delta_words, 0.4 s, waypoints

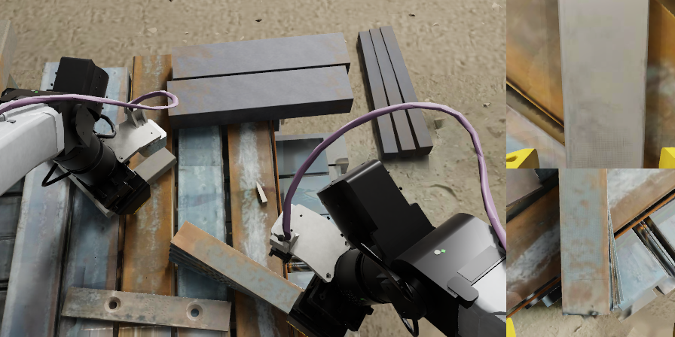R 78 613 199, -34 91 21, 53 0 85, 72. L -197 716 385, 18 97 16, 71 -1 -70, 55. Camera 735, 0 86 50, 100 0 0

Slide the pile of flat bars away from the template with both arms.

R right 0 L left 1 up 32 near 1 cw 3 open 1
